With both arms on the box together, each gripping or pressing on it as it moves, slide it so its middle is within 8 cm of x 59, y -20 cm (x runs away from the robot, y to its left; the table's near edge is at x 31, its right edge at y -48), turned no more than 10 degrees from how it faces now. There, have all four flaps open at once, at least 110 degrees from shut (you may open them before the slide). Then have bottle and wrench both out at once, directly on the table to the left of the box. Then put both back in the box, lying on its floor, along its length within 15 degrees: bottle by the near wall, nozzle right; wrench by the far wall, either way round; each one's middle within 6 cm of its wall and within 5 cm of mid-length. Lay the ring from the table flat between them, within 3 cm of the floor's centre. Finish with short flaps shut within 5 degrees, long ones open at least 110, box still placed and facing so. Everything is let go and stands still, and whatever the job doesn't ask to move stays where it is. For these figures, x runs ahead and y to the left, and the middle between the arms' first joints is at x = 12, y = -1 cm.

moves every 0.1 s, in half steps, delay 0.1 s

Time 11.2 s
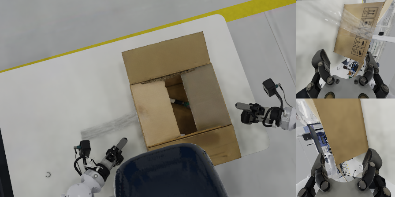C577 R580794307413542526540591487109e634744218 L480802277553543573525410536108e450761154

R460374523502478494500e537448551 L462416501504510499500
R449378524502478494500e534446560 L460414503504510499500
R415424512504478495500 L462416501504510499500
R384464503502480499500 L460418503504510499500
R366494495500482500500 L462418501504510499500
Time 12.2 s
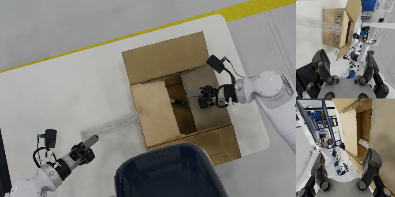C577 R534771311411545498545589501109e628742243 L462763276567538564527407526108e431755160

R499498504
hold
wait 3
R473528492
R446556484500498500500
R431568473
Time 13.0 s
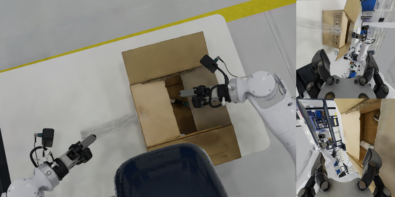C577 R529773311411545499545589502109e624744244 L461761276567538564528407526108e430754161

R432564477
R437548479499498504500
R442536478498498508500
R464490487
R483452493
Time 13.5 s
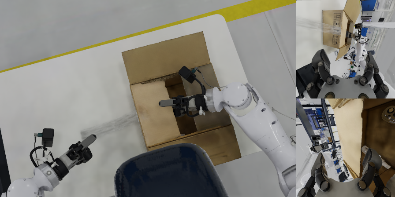C577 R515785306409542497542591502109e615751244 L461761276567538564528407526108e430754161

R487422496
R481416494
R464410489503502503500
R452406488503506505500
R433410480502504507500e460516507
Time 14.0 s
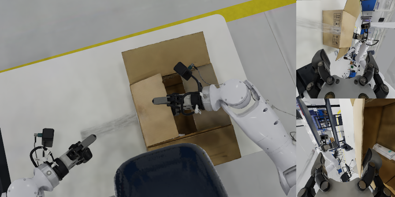C577 R508767304409542499542591500109e614750246 L461761276567538564528407526108e430754161

R421418477502502507500e445518515
R406438472
R397456467
R394488464
R394510464
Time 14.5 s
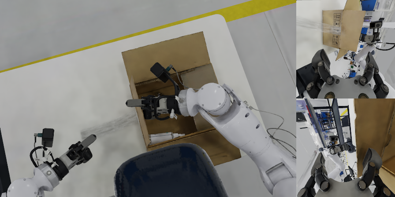C577 R487753299408539501539592500109e601754249 L461761276567538564528407526108e430754161

R411548469
R426566474
R453584482
R469590485
R486560492
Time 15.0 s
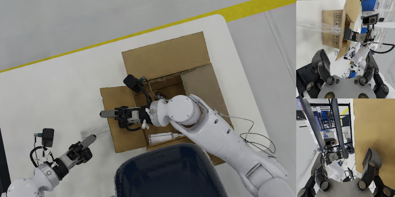C577 R469766294407538501538593501109e589757247 L461761276567538564528407526108e430754161

R496524493
hold
hold
hold
R543472517500502494500
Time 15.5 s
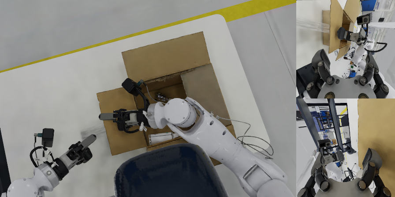C577 R468771293408539501539592500109e590758246 L461761276567538564528407526108e430755161

R588444535500504487500
R616436551508506488500 L548500521500504500500
R622446547510506488500 L598500544500510500500
R630468541512504487500 L629502551501514496500
R634480540517502491500 L626508552501512496500
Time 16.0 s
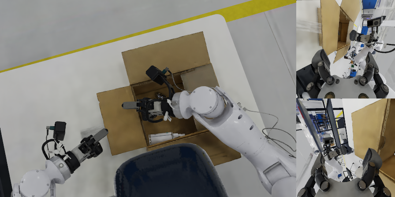C577 R491759301412547505547588501109e604753249 L473762282569538561529408525108e432757168

R637492537517504491500 L625516550499512498500
R638494535516504490500 L624518552499510498500
R638494535516502490500 L624520552501510498500
R639494537517504491500e572464461 L625522550501510498500
R638496535516504490500e563464458 L620526546499510498500
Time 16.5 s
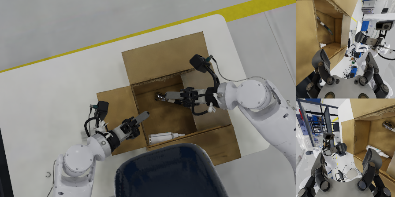C577 R524755310415551513552584514109e625743244 L503765295574537556530407522108e443763186

R636498534516504490500 L618530546499508498500
R638500541516504488500 L608542538
R637502543514504488500 L600550530499504498500
R634506548514504488500 L591558523
R632508554517502486500 L585560521
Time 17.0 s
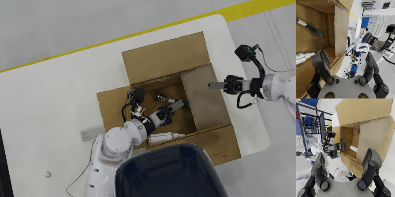C577 R557754320419554523559577526109e638734236 L530774306577536553530407520108e457764199

R631510558515502486500 L576550517
R630510562515504486500 L568536516
R629510564517504486500 L562524516
R627508563517504486500e515458519 L561522514
R627506563517504486500e513454525 L536482506
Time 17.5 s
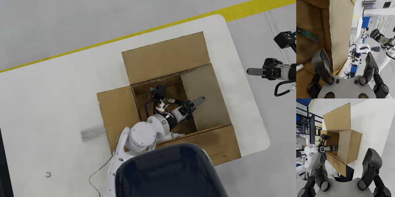C577 R588756334426559532567564537109e642727237 L547784311577536552529407520108e468762205

R630506562517504484500 L515444500
R580502539509504490500 L517408507
R527498514 L528400511
L552398515
Re509478498 L570404517
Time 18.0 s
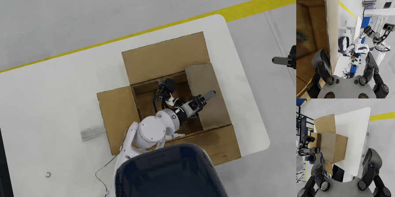C577 R607757343431561539572556541109e643721241 L553768312577537552530407522108e473760210

Re511476499 L592420521
R505502497 L601442526e548454556
L605482525e545452551
L603512527
L592546521
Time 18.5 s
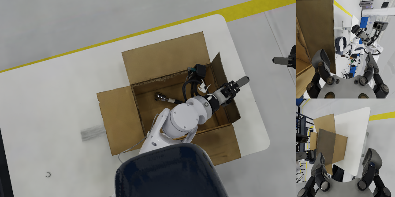C577 R607757343431562539573555541109e644719241 L576753319578535553529406520108e484750221

L580560518
Re506482500 L513516500499502504500
Re506480500 L450460485503504509500
L426448476516518517500
L429474466523532528500e392490534
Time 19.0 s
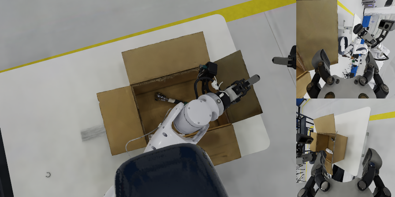C577 R607757343431562539573555541109e645716241 L581755320578538550534407518108e482744228

L424504469527538535500e387472542
L431514467530542538500
L433520467530542538500
L432520469528540538500
L432520469528540538500
